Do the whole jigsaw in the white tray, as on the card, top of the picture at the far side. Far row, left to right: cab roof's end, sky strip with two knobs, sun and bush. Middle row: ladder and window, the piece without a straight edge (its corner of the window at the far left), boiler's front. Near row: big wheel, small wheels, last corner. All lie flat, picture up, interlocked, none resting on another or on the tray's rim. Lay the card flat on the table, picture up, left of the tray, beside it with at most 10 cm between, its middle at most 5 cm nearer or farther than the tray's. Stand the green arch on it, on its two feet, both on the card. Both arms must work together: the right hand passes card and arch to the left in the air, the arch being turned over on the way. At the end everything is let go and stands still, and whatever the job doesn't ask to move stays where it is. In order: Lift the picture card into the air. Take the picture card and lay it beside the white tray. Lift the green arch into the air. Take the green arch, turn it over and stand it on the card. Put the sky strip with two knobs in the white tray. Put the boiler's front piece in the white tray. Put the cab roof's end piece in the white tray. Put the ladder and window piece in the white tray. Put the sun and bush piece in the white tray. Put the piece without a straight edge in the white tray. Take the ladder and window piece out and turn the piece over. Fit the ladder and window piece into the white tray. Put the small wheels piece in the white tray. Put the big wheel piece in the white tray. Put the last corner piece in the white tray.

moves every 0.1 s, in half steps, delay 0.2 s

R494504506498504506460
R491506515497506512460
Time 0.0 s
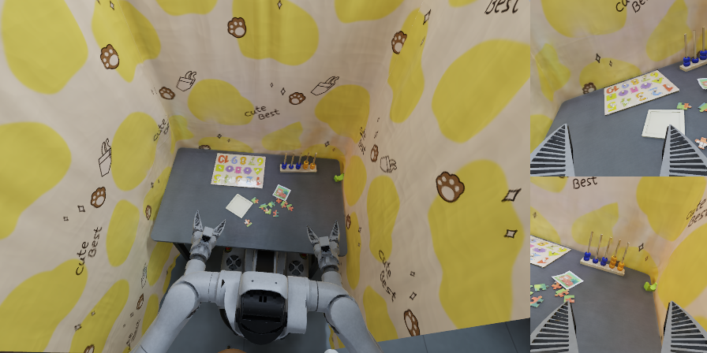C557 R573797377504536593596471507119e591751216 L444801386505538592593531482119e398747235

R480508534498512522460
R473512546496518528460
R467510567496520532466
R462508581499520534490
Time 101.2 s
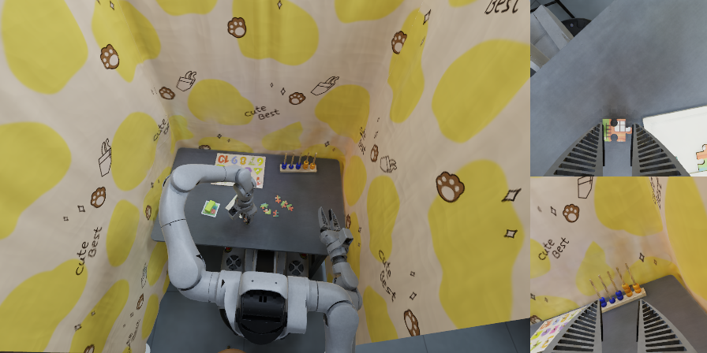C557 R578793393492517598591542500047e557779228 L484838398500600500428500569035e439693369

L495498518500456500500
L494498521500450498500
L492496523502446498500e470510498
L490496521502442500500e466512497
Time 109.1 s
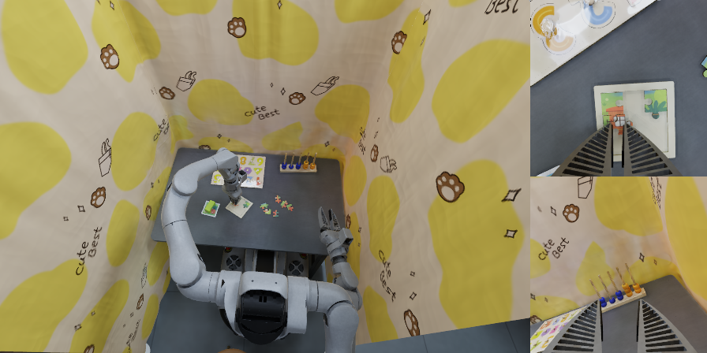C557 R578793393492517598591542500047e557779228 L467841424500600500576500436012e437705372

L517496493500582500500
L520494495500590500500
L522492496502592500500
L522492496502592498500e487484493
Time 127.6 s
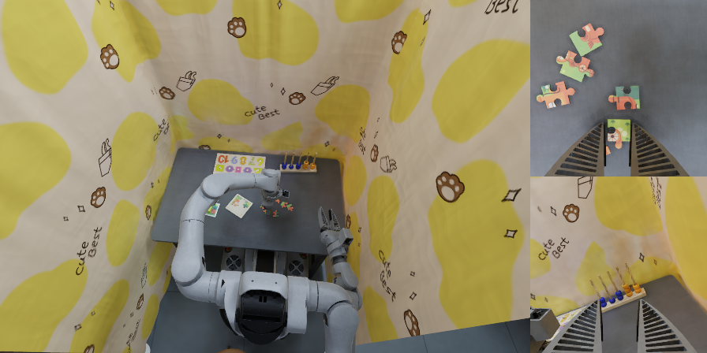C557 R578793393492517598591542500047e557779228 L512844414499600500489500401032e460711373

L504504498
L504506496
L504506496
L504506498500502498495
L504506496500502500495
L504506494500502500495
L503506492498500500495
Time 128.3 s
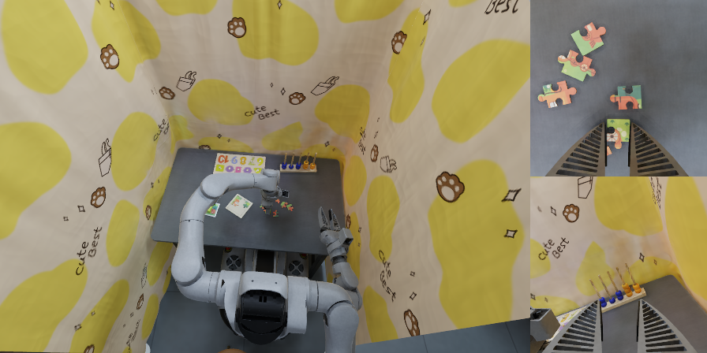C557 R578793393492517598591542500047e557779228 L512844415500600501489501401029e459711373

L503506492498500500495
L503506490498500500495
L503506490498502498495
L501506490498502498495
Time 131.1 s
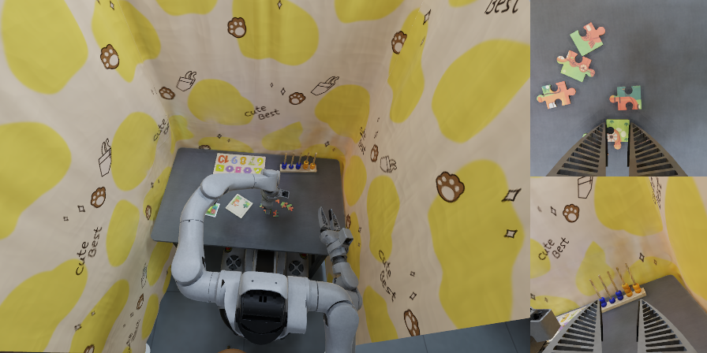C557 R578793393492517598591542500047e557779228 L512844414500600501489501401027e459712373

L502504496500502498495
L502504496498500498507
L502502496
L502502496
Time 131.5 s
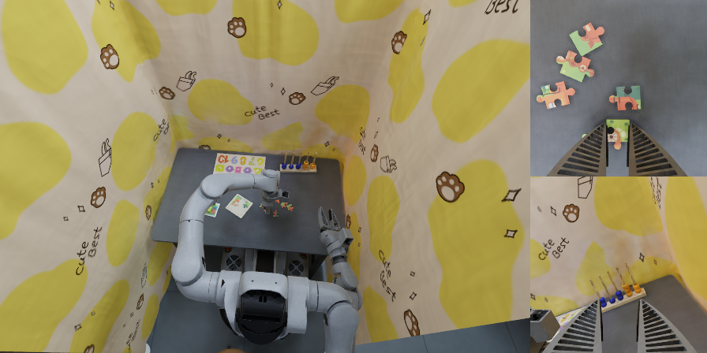C557 R578793393492517598591542500047e557779228 L512844414500600501489501401026e459712373

L502504496
L502504496
L502502496
L502502496
L502502496
L502502496
L502502496
L502502496
L502502496
L502502496
L502498496
L502492496
L500482496500504500500
L496472500500506500500
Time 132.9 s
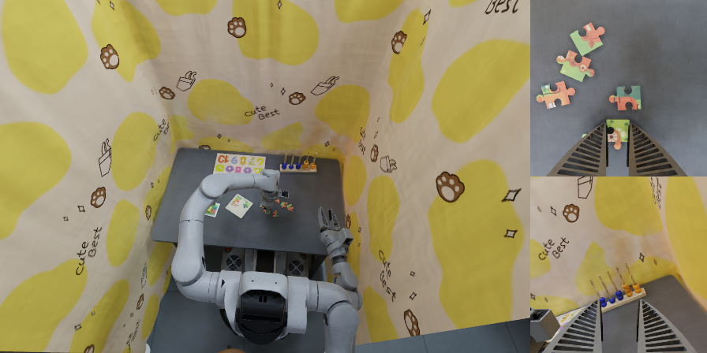C557 R578793393492517598591542500047e557779228 L512844414500600501489501401026e459712373

L486470505500516500500
L479468508502526500500
L471474510502538498500
L463480513502546498500
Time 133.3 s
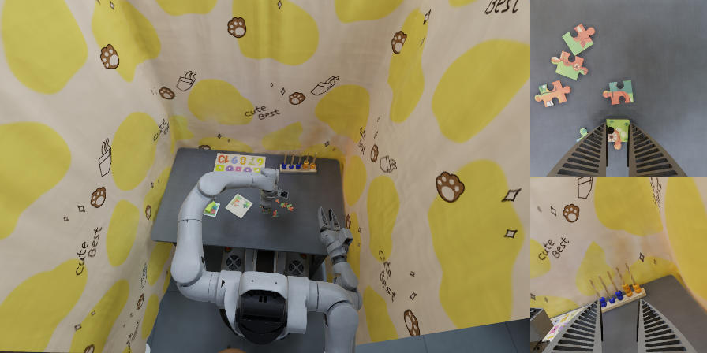C557 R578793393492517598591542500047e557779228 L511841413499600500483500401026e458708373

L455484511500552500500
L451486512500558500500
L447490512502566498500e442488496
L443490510500570498500e437492495
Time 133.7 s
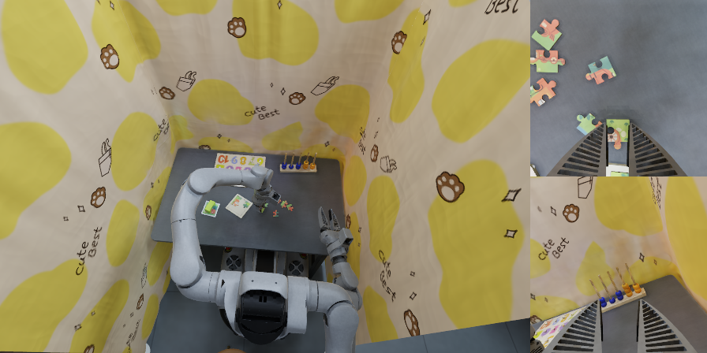C557 R578793393492517598591542500047e557779228 L501839414499600500448500415026e449702372

L434494505498570498500
L434494509500572498500
L435492511500574500500
L435492511500574500500
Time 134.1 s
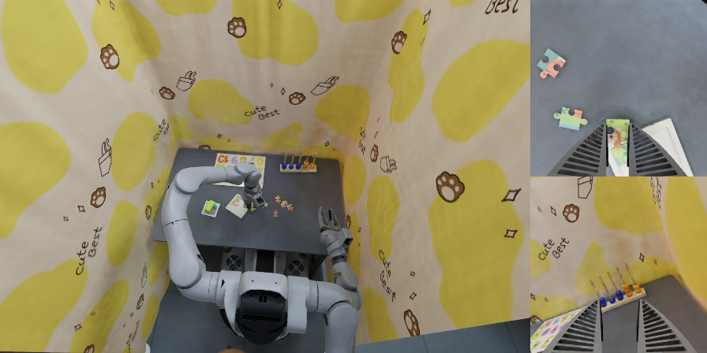C557 R578793393492517598591542500047e557779228 L490839416500600500416500446026e440701372

L434492509500570500500
L434494507500568500500e472506496
L440496506500562500500e474510498
L442504498498556500500
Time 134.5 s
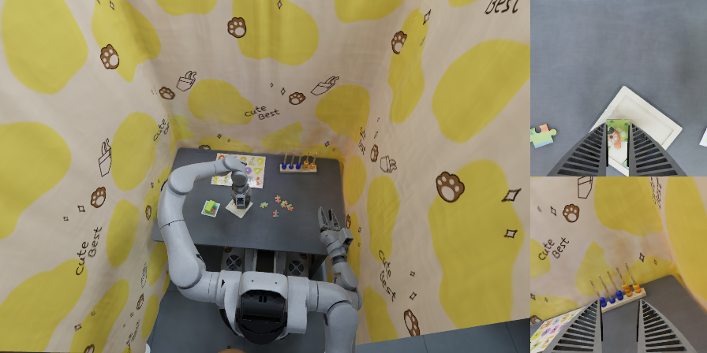C557 R578793393492517598591542500047e557779228 L476838419500600501400500503026e434701371

L450506500498550500500
L456508499498544500500
L466510499498532502500
L474512496498522502500
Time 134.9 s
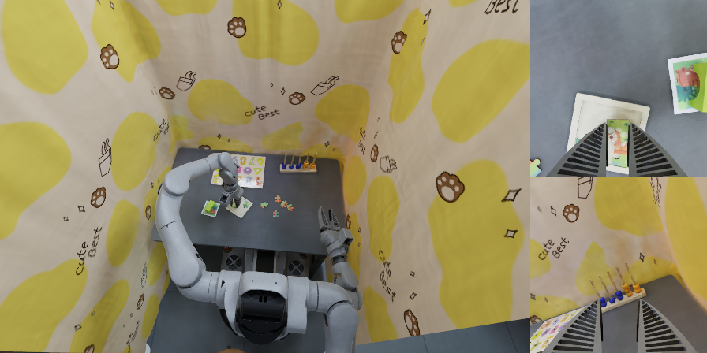C557 R578793393492517598591542500047e557779228 L466839420501600502409500542026e430702370

L488510499500514500500
L494508498
L496506500
L498504502e512492501
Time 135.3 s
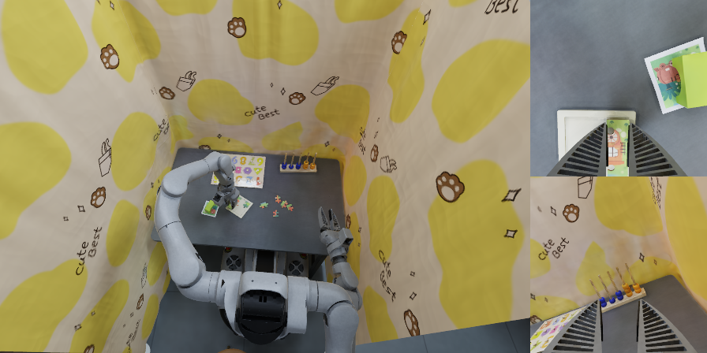C557 R578793393492517598591542500047e557779228 L461841420501600501417500555026e429704370

Le514490501
L511490509
L509492507
L504496506
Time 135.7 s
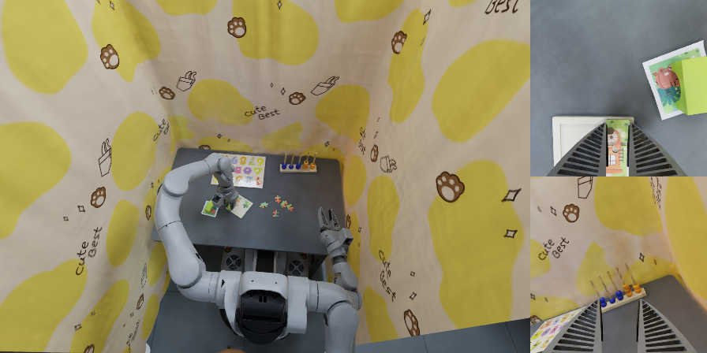C557 R578793393492517598591542500047e557779228 L460842419500600500417500555026e430703370

L504496506
L502496504
L502498502
hold
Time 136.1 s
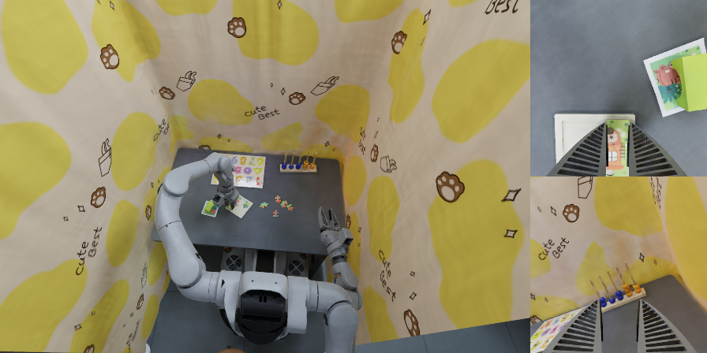C557 R578793393492517598591542500047e557779228 L461842420501600501417500556026e430703370

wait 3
L500502500
L500504502
L500504502
L500506500
L500506500e516496503
L500504500e516494503
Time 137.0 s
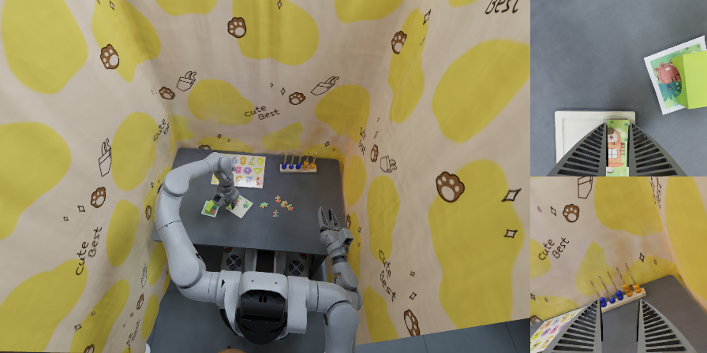C557 R578793393492517598591542500047e557779228 L461842420501600501417500555026e430703370

L507494508
L502498504
hold
hold
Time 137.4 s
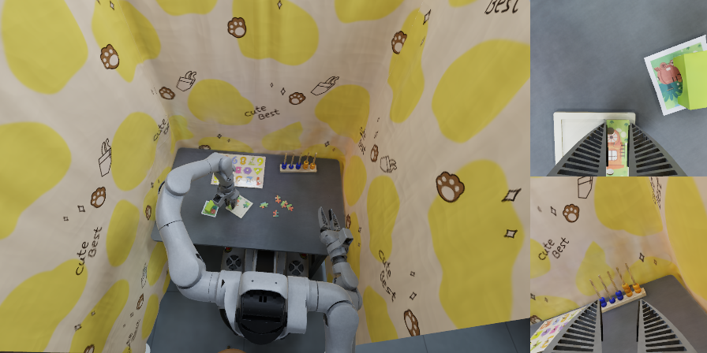C557 R578793393492517598591542500047e557779228 L461842420501600501417500555026e432702370

hold
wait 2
L498500500500500500514
L500500500500500500506
hold
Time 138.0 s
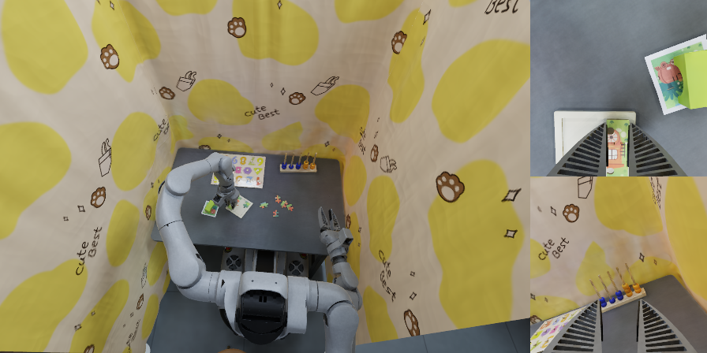C557 R578793393492517598591542500047e557779228 L461842420501600501417500555026e432702370

hold
hold
hold
hold
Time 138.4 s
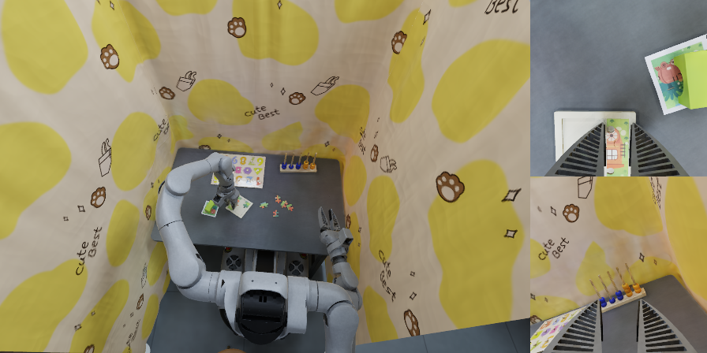C557 R578793393492517598591542500047e557779228 L461842420501600501417500555032e432702370

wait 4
L500494500
L500490500
L504482500500494500500
L510476497498486500500
L518478499498472500500
L526482500500460500500
L536490505502448500500
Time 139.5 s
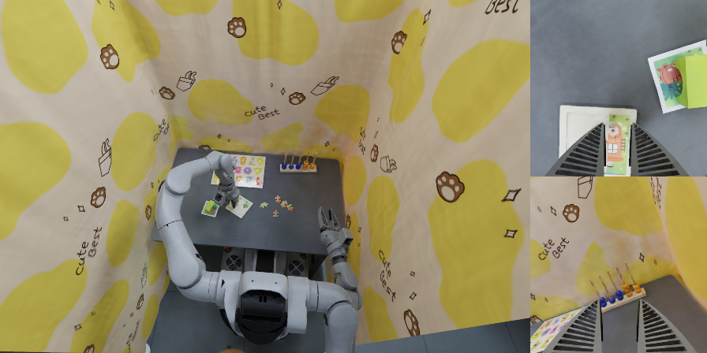C557 R578793393492517598591542500047e557779228 L462839420500600500413500549032e432701370

L543494509502438500500
L549498508502428500500
L553498506502420500500
L557498506500414500500
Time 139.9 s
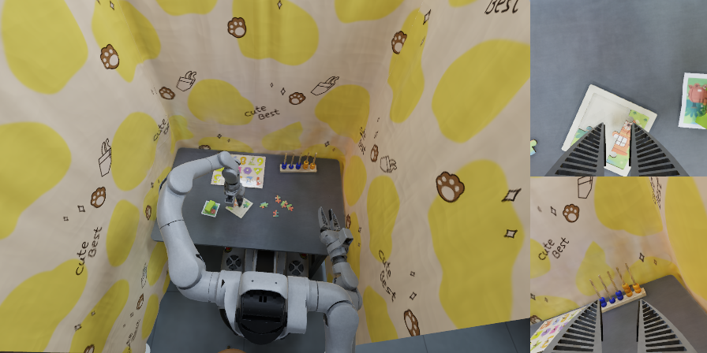C557 R578793393492517598591542500047e557779228 L470838420500600500400500510032e435700371

L557498506500412500500
L558502502500410500500e506514506
L558504498500408500500e515520507
L554510492498406500500
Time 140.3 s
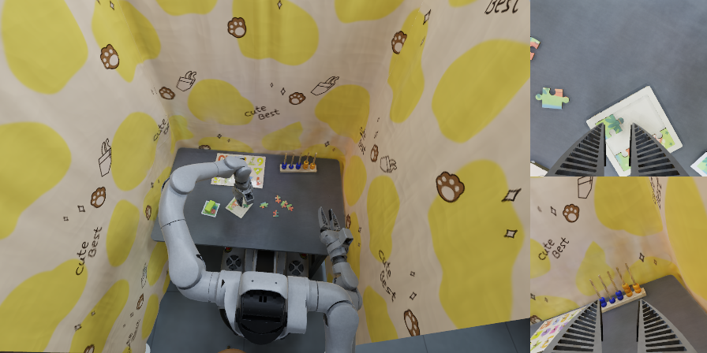C557 R578793393492517598591542500047e557779228 L482837422500600501414501449032e437700371

L552508494498408502500
L550506496498414502500
L546508497498420502500
L542512495498428502500e539548509
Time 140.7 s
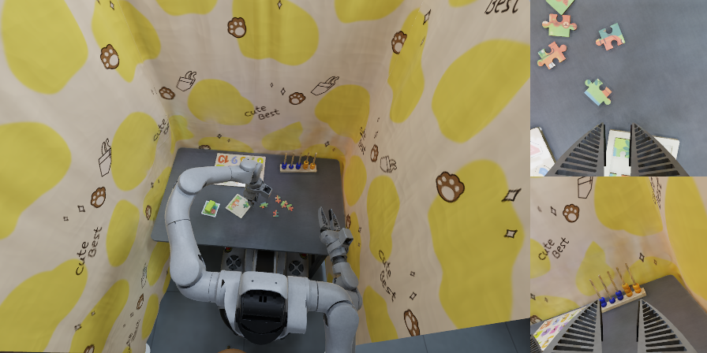C557 R578793393492517598591542500047e557779228 L494836422500600501464501407032e443704372

L535516491498436502500e536552505
L525528484496448500500
L521526486496458500500
L513526487496474500500
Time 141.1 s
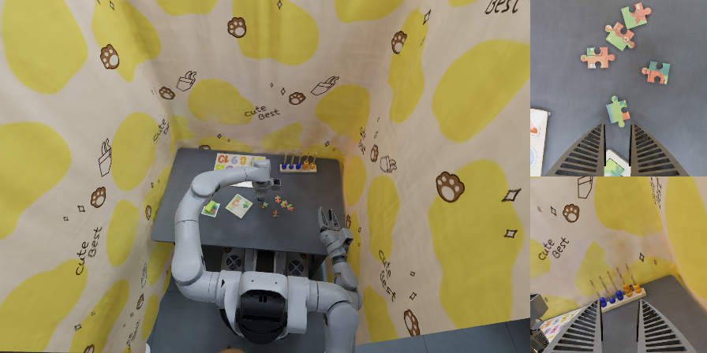C557 R578793393492517598591542500047e557779228 L503837423500600502513502401032e452712374

L507526487496486502500
L505518492498494500500e518498499
L505510492e514488497
L504496506
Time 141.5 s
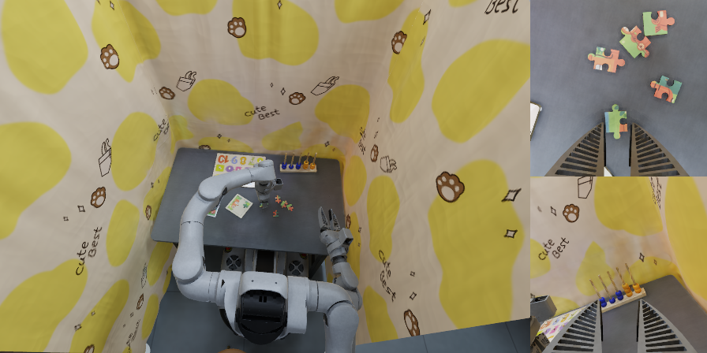C557 R578793393492517598591542500047e557779228 L505842421499600500530500404032e456717374

L506494504
L504498500
L504498500
L504498500
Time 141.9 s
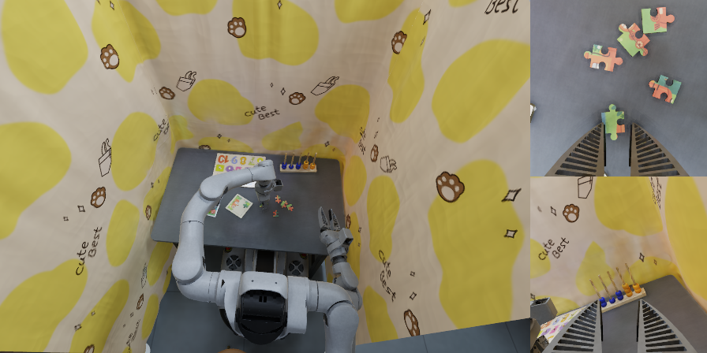C557 R578793393492517598591542500047e557779228 L505842421499600500530500405032e458716374

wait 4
L502500504500496500500
L503500508500492500500
L505502508500492500500
L500504506498492502500e528494496
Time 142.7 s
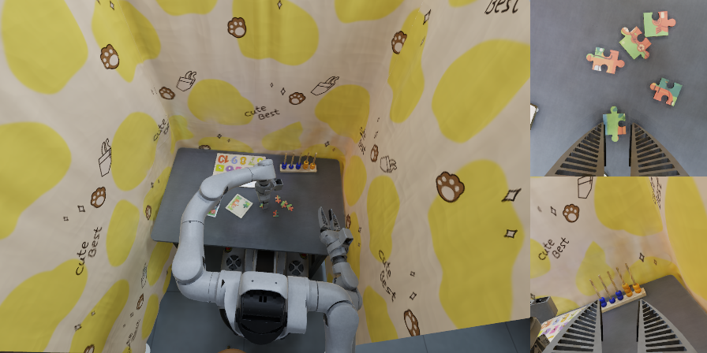C557 R578793393492517598591542500047e557779228 L506842422500600500531500405032e458716374

L500504502e522492496
L507496508
L504498500
hold
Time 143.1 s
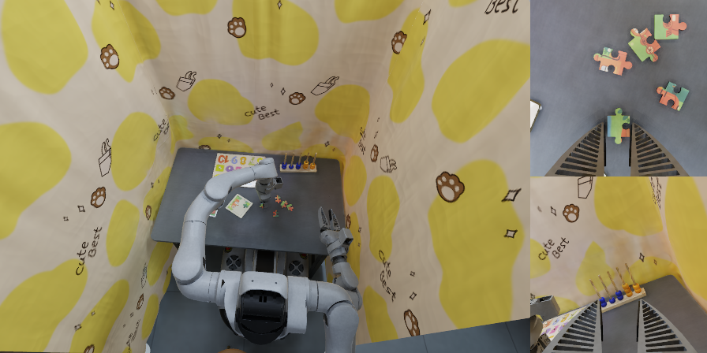C557 R578793393492517598591542500047e557779228 L506843423499600500536500407032e462716373

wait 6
L498504502
L498506502
L498508500
L500510498
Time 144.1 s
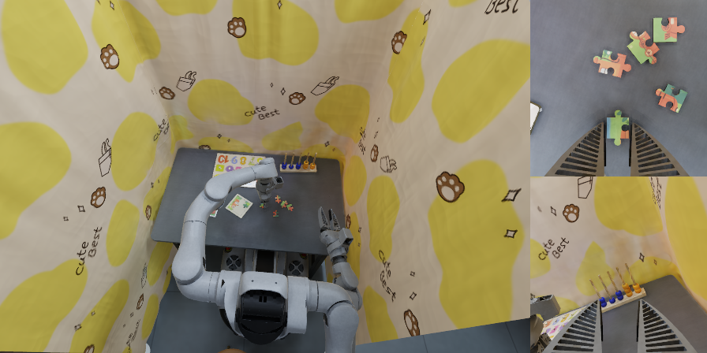C557 R578793393492517598591542500047e557779228 L506842423500600500536500407032e462716373

L500510500
L500508502e510488497
L500506502e514486497
L506500504
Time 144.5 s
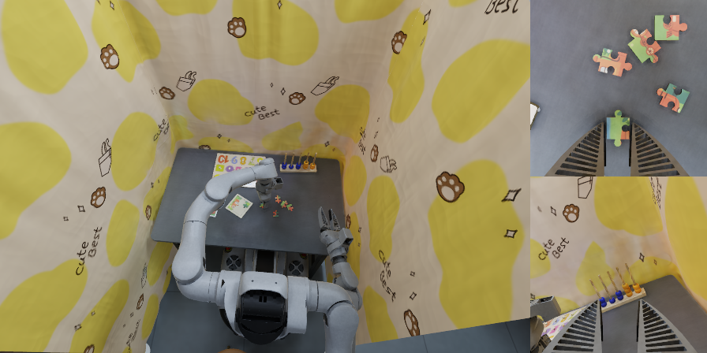C557 R578793393492517598591542500047e557779228 L506844423499600500536500407032e463716373

L506502502
L506504502
L506504502502500498495
L504504498500500498495e504490498
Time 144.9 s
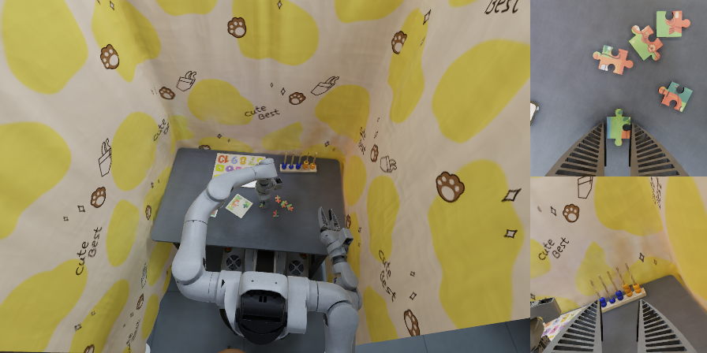C557 R578793393492517598591542500047e557779228 L506844423499600500536500407031e464715372

L502502494498500500495e506490498
L500502496500500500495
L500504496500500500495
L496504496498500500495
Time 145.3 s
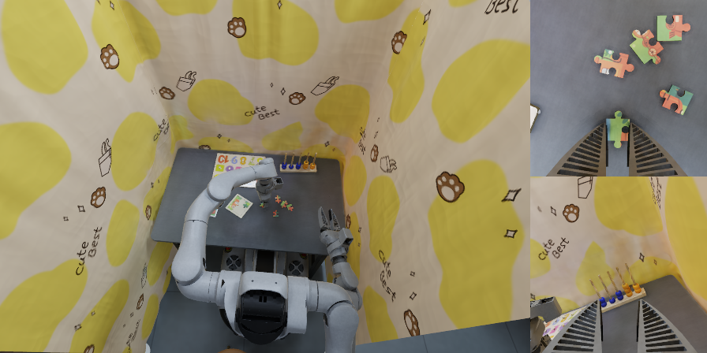C557 R578793393492517598591542500047e557779228 L507844424500600500536500407026e465714372

L498502496498500500507
L498502498
L498502498
L498502496
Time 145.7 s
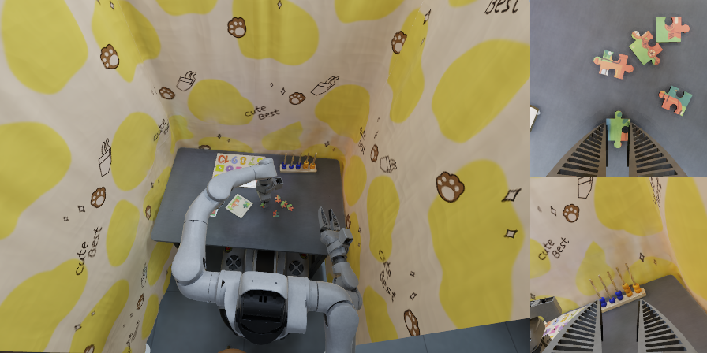C557 R578793393492517598591542500047e557779228 L507844424500600500536500407026e465714372

L498502496
L498502498
L498502498
L498502498
L498502498
L498502496
L498502498
L498502498
L498502498
L498496498
L498492498
L492482499500506502500
L488472503502510500500
L473468512502524500500
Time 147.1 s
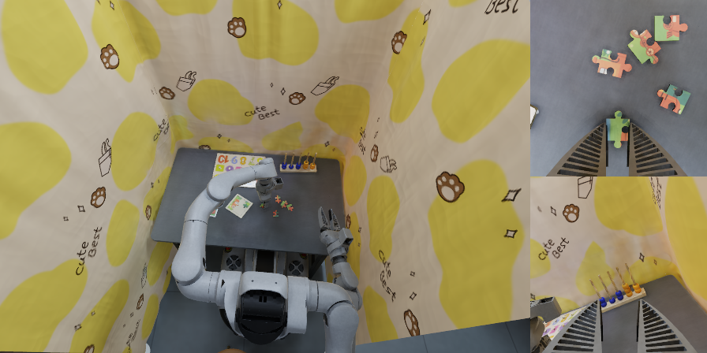C557 R578793393492517598591542500047e557779228 L506844423500600499535500406026e464713372

L459470515502536500500e466450499
L453474518502546498500
L449478522504554496500
L443486518502558496500
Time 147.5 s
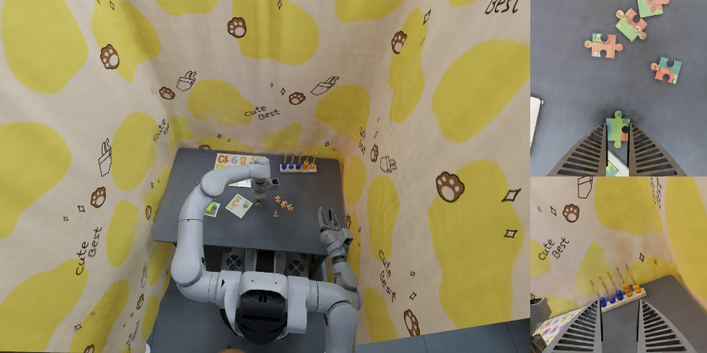C557 R578793393492517598591542500047e557779228 L500841422498600499520499402026e460708372

L441490516502560498500
L445496514502558498500
L449500512500554496500e444498498
L459502509500544496500e452506500
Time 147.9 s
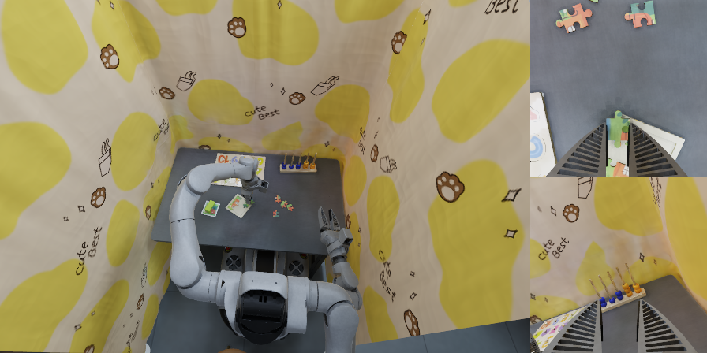C557 R578793393492517598591542500047e557779228 L485839426498600500474500403026e448701372

L464510505500534498500
L480512501500522498500
L494510500500510498500
L500508500
